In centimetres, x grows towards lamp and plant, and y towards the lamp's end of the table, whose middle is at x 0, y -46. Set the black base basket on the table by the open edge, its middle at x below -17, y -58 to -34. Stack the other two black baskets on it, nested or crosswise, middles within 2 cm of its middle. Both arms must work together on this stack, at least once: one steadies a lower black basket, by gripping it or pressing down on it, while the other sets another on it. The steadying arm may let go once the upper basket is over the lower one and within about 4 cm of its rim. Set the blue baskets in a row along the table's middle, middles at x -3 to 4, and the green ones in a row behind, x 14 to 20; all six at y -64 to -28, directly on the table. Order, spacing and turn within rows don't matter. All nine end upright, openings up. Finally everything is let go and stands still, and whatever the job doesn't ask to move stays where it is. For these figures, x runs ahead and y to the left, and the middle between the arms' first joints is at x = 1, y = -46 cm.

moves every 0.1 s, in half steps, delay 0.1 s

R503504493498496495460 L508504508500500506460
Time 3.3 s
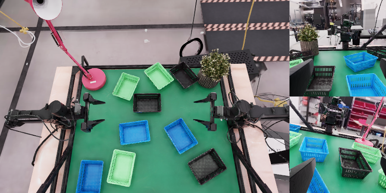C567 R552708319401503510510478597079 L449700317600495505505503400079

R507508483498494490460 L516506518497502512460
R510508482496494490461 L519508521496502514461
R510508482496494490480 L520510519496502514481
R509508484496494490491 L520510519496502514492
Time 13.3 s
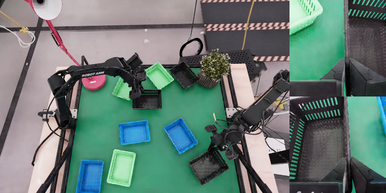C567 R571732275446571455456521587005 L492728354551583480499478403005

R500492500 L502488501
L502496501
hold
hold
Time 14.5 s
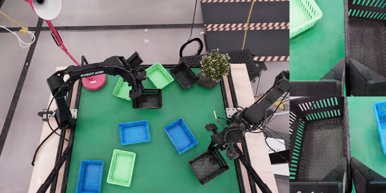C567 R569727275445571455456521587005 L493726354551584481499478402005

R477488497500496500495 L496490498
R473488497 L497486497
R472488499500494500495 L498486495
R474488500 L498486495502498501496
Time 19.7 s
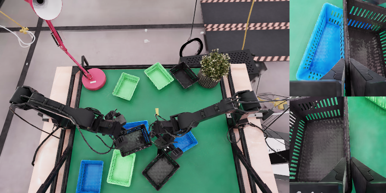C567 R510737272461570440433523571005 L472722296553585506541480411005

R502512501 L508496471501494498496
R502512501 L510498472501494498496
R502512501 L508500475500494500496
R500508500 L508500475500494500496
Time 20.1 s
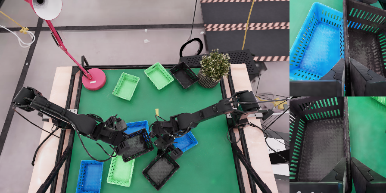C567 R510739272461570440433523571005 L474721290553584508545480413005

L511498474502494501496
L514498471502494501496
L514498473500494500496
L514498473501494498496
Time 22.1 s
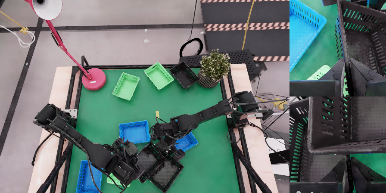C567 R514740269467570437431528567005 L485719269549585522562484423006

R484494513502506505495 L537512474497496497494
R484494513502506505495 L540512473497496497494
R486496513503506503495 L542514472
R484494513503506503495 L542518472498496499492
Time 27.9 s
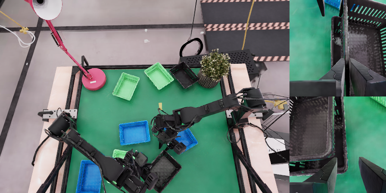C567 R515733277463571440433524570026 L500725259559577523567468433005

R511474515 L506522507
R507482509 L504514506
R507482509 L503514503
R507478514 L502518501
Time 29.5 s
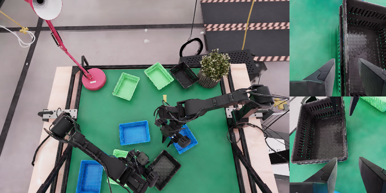C567 R518724282463570440433524570026 L501734261559577524568469433027

L497488501
L498488499
L496488498
L497484501
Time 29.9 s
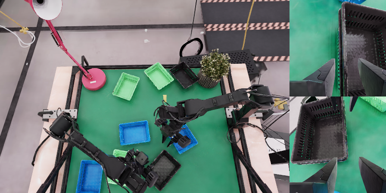C567 R518724282463570440433524570026 L500732261559577524567469433027

L497486501
L498488499
L498488499
L497488501
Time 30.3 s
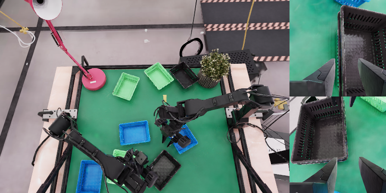C567 R518724282463570440433524570026 L499729261559577524567469433027

L498488499
L498488499
L498488499
L498488499
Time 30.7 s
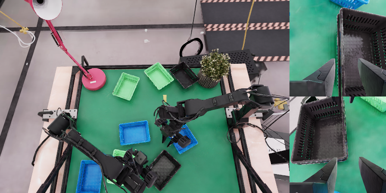C567 R518724282463570440433524570026 L499727261559577524567469433027

L497488501
L498488499
L498490499
L498492499
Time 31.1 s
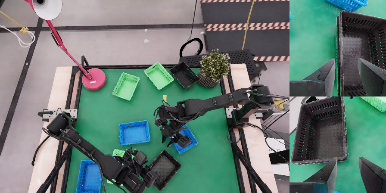C567 R518724282463570440433524570026 L498725261559577524567469433027

L498496499
hold
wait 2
R506502500503502499500 L495500511500502500500
R512502498508502497500 L491498522501506503500
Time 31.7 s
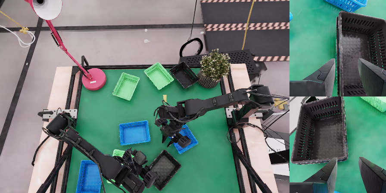C567 R518724282463571440433524570026 L498725261559577524567469433027

R516504498510504496500 L490498528501510503500
R514502497509504495500 L492498525501510503500
R515502500509504495500 L490500524502510501500
R516502498510502496500 L488498528502508501500
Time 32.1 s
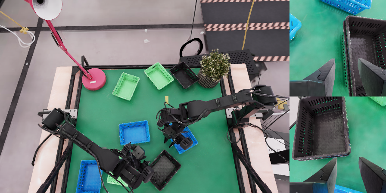C567 R521725282464576446435521573026 L496724267559578520563470429027

R516502498510504496500 L488500528501510503500
R516504498510504496500 L489498526501510503500
R516504498510504496500 L489498526501510503500
R519504497510504496500 L488498528500510500500
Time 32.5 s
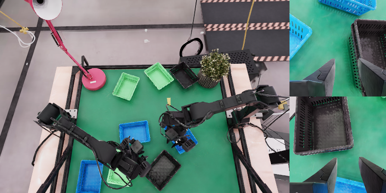C567 R524725282464580452437517576026 L494724271559579517559472425027

R514504497508504497500 L491498520500508500500
R513502499508504497500 L493498521500506500500
R513504499509504495500 L490498524501508503500
R516502498510504496500 L488500528501510503500
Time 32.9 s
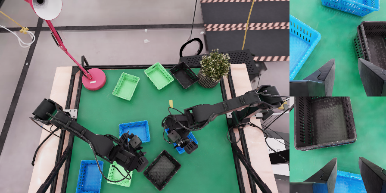C567 R527725281465584458439514578026 L492724276560579514556472422027

R516502498510502496500 L488498528501510503500
R516502498508504497500 L488498528502510501500
R514502497508504497500 L490498528502510501500
R516504498510504496500 L489498526501510503500
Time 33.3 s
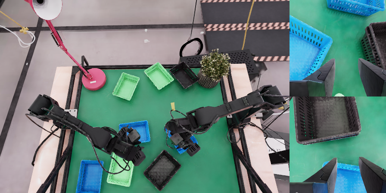C567 R530726281466587465442510581026 L489723282560579510550474417027

R516502498510504496500 L489498526501508503500
R514502497510504496500 L488500528501508503500
R513500499508504497500 L488498528501510503500
R515500500510504498500 L488498528501510503500
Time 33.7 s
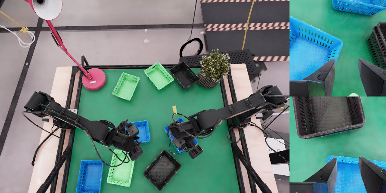C567 R533726280468590471443506582026 L487723287559580508546475415027

R516504498510504496500 L489498526500510500500
R516504498510504496500 L489500526500510500500
R516502498509504495500 L487498525502510501500
R514502497509504495500 L488498528501510503500
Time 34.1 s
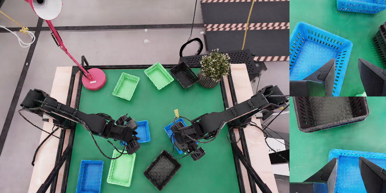C567 R536727280469593478445502584026 L485722292559581504540475412027

R514500497510504496500 L488498528501510503500
R515502500510504496500 L488498528501510503500
R516502498510504496500 L487498525502510501500
R516502498510502498500 L489498526502510501500
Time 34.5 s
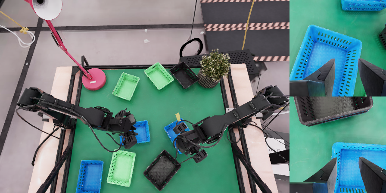C567 R539727280472595486448497585026 L483722299558582500534477409027

R514502497510502498500 L489498526501510503500
R514504497510504496500 L489496526499508502500
R516502498510504496500 L487498525499508502500
R516502498510504496500 L488500528501510503500
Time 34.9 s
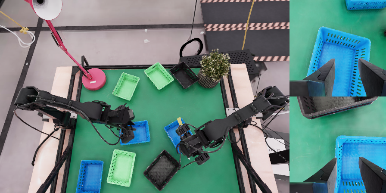C567 R542727279474596492449493586026 L481721303557582498529477407027

R516502498509504495500 L489500526501510503500
R513502499508504497500 L491498522502508501500
R512502498508504497500 L492498518502506501500
R511502500508502497500 L492498518500506500500
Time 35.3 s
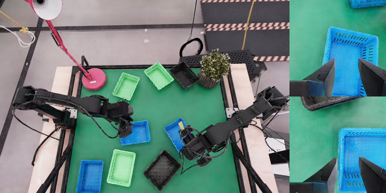C567 R545727279476597499451489586026 L479721308556583495524478405027

R509500499507502499500 L493500517499506502500
R507500499505502498500 L494498515500506500500
R508502497505502498500 L495498513502506501500
R505502498 L496498509
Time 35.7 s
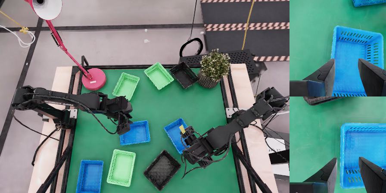C567 R547728279477597504452486586026 L477721311555583493521478405027

R504502500503502499500 L497498507
R506502500 L497498507500502500500
R507502499505500498500 L496498509500504500500
R506502500 L496500509
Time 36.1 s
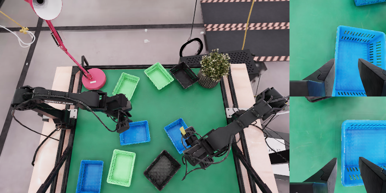C567 R548728278478597506452484586026 L477721313555583492518479404027

R504500500503502499500 L496500509500504500500
R504500500503502499500 L496500509
R504500500503502499500 L496498509499504502500
R504500500505502498500 L496498509
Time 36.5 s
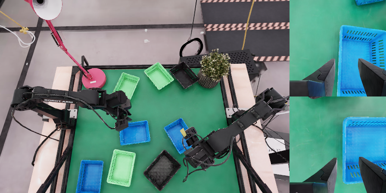C567 R549728278479597508453482586026 L476721315554583491517479404027

R505500498 L497498507500504500500
R505500498 L496500509
R506502500503500499500 L496500509500504500500
R504502502 L498498506
